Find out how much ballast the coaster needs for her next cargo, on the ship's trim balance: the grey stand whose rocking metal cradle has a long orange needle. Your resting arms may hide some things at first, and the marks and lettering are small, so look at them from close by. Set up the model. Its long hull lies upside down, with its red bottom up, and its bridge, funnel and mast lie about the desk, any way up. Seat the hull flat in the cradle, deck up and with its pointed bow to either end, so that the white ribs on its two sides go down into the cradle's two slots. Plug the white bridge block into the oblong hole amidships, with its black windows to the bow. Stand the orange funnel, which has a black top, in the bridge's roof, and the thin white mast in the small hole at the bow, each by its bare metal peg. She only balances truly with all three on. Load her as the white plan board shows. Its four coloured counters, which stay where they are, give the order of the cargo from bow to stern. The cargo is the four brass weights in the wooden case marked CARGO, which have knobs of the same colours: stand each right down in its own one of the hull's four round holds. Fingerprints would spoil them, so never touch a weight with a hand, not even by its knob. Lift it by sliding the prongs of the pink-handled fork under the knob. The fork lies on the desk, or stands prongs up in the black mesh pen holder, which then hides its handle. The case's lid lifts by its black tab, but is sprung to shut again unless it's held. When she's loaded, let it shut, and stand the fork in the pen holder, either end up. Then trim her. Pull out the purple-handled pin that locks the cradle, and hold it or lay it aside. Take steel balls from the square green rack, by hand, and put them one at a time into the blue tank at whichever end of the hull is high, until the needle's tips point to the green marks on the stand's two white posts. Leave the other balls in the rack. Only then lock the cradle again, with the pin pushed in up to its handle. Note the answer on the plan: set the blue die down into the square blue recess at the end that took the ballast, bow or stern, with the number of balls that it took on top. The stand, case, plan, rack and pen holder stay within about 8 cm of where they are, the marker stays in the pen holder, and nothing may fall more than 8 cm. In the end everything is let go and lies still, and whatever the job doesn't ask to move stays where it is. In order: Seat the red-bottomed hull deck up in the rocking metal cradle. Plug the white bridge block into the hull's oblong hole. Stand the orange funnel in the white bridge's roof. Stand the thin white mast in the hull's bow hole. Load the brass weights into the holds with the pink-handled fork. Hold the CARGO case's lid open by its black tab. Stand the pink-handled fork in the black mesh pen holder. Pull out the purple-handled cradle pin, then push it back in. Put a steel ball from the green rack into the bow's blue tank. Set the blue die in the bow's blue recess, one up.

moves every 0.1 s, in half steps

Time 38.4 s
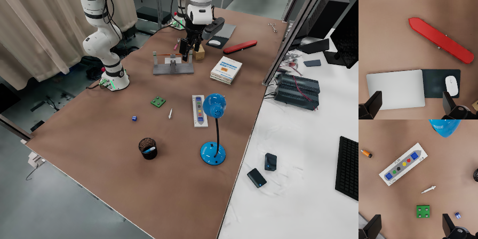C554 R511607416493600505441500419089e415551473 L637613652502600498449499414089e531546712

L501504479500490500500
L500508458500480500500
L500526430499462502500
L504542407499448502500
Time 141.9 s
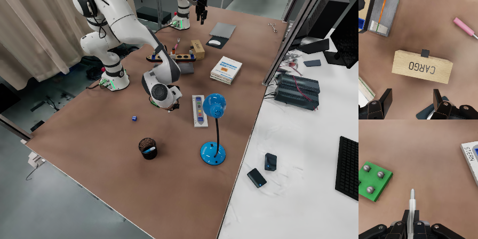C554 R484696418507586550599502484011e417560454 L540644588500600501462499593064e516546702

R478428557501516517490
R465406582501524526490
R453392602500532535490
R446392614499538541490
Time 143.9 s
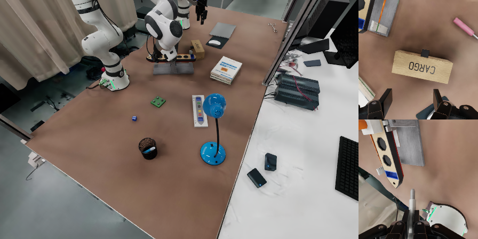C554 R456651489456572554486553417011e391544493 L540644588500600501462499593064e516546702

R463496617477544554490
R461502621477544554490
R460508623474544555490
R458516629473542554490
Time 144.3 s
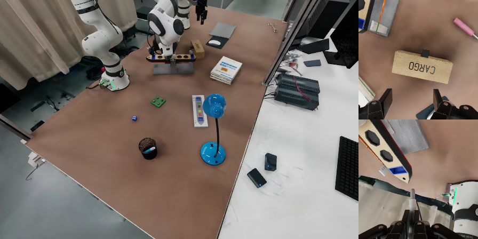C554 R450650506446565554456533417011e390544497 L540644588500600501462499593064e516546702

R455524629472540555490
R457532626476536548490
R458540617477532542490
R469544598483526532490
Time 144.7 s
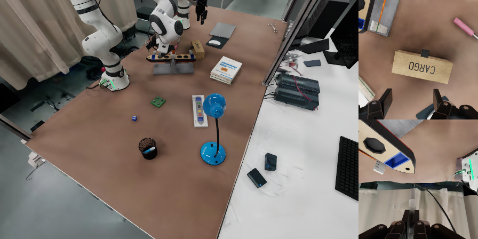C554 R442653523438558554439508421011e390544499 L540644588500600501462499593064e516546702

R479550583486522524490
R492558556492516514490
R502564536497512505490
R508560521502510501490
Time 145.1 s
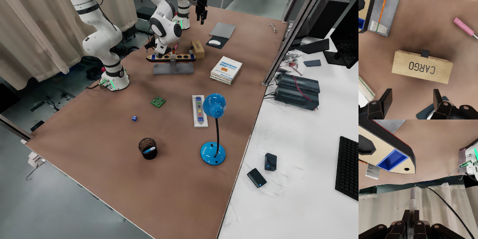C554 R439659529436556552435498424011e392545499 L540644588500600501462499593064e516546702

R511554516504510500490
R511540516504510500490
R511530516503508499490
R512522514504508498490
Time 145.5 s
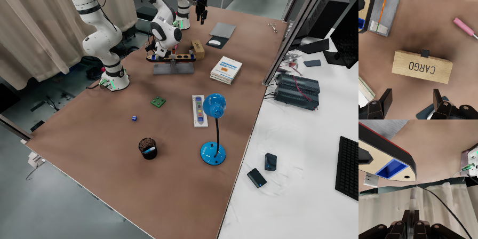C554 R439663530436555554435497424011e395545497 L540644588500600501462499593064e516546702

R512518514502508497490
R512516514502506497490
R511516513502506497490
R511516513502506497490
R511516513502506497490
R511516513502506497490
R511516513502506497490
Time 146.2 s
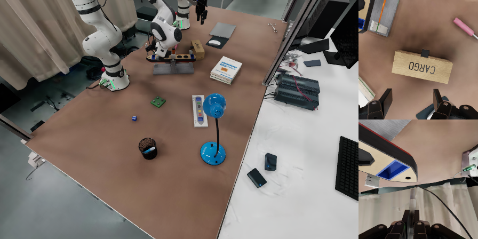C554 R440664530437555554434498425011e396545497 L540644588500600501462499593064e516546702

R509514512501506498490
R505510508
R502506504
R502504501
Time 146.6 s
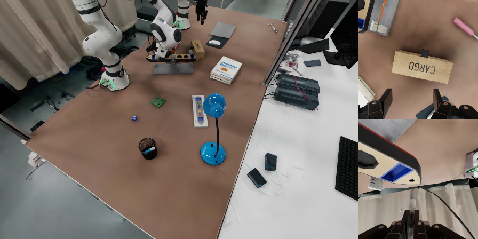C554 R440665531438555555433499426011e397545497 L540644588500600501462499593064e516546702

hold
hold
hold
hold
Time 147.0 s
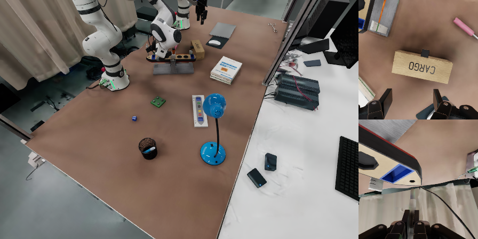C554 R441665532438555556433499426011e397545497 L540644588500600501462499593064e516546702

hold
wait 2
R501508503
R501518503
R499524502
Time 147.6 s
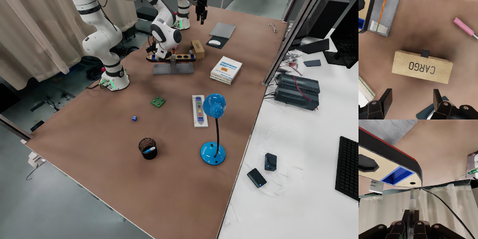C554 R441666532438556556432498427011e397545496 L540644588500600501462499593064e516546702

R499526502
R499524502
R500522500
R500516500
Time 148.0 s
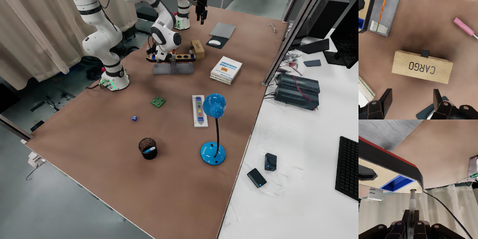C554 R441670532439556556432498427011e400545495 L540644588500600501462499593064e516546702

R498510499
R499504497
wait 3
R499506497502498497490
R497510498
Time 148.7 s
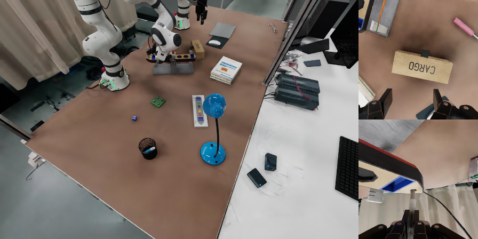C554 R441671532439555556431498427011e401545494 L540644588500600501462499593064e516546702

R497514498501498494490
R494516499502498492490
R496512500502498492490
R497508501503498495490
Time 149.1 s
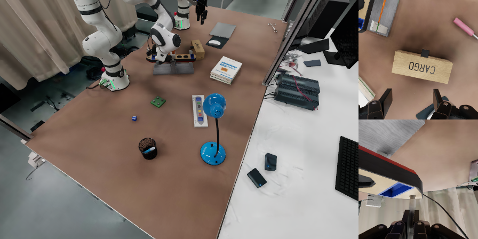C554 R441673532440557556431499427011e401545494 L540644588500600501462499593064e516546702

R497504501
hold
hold
R499504502503498499490
R499506502503498502490
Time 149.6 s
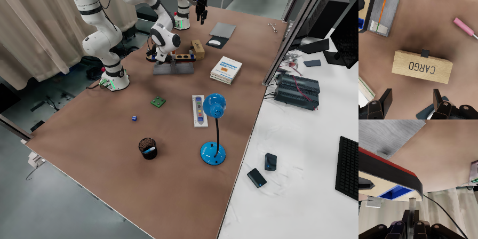C554 R440673532440557556431499427011e401545494 L540644588500600501462499593064e516546702

R499506502
R500504500
hold
hold
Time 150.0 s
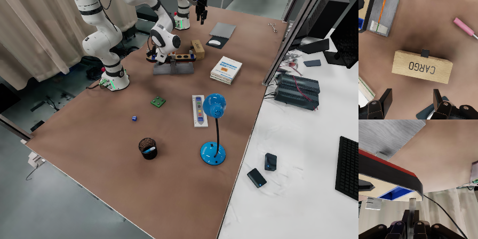C554 R440674532440556557431499428011e402546493 L540644588500600501462499593064e516546702

hold
hold
hold
R500498500502498501516
R500498500502498501516
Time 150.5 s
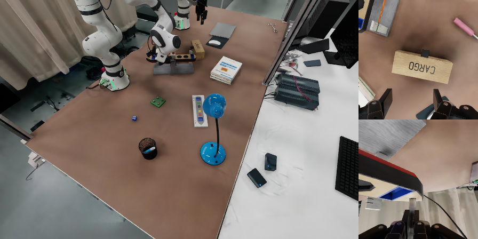C554 R440674532439556557431499427011e403546493 L540644588500600501462499593064e516546702

R500498500502498501516
R501498498502498501507
hold
R501496498
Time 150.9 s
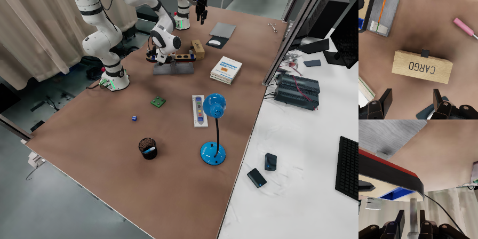C554 R440674532439555557431499427027e404546492 L540644588500600501462499593064e516546702

R500496496
R500496496
R500496496
R500496496
R500496496
R499496495
R498496496
R498498496
R498498496
R498498496
R498498496
R498498496
R498498496
